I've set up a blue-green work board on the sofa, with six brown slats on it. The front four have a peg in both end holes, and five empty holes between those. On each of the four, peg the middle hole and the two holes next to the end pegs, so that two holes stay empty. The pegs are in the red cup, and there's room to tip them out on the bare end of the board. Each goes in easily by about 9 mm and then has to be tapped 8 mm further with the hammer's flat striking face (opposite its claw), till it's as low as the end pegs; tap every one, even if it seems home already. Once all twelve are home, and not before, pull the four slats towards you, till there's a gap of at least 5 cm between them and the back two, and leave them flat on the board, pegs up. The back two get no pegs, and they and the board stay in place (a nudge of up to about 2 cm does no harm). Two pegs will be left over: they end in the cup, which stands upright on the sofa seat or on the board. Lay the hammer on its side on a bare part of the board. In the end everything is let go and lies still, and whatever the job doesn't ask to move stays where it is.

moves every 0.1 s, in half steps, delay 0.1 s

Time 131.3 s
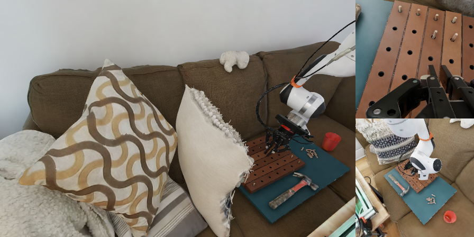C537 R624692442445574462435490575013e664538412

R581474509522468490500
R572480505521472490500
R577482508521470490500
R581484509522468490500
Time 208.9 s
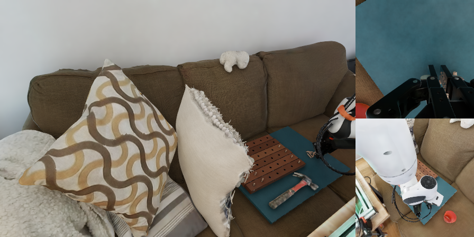C537 R697707453498600499400498496013e695542409

R509510504
R509510504
R505510503
R503508504
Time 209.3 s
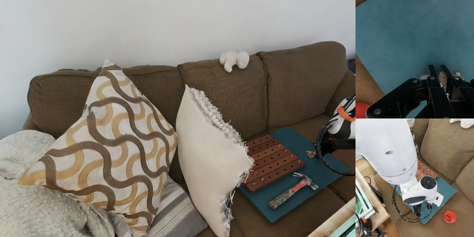C537 R698708453500600500400500496013e694542409

R500506502
hold
hold
R504502499
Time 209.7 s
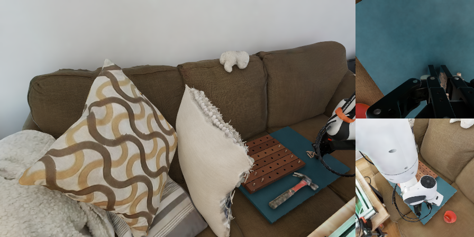C537 R698709453501600500400501496013e692543410

hold
R502504500
R500504500
R500504500
R500506500
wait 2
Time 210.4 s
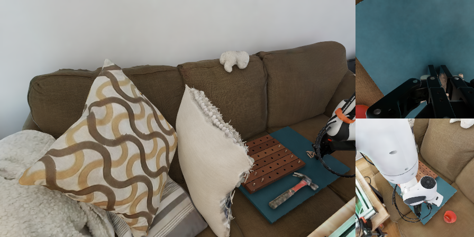C537 R698710453501600500400501496013e692544410

hold
hold
R500500500500500500487
R500500498500500500487
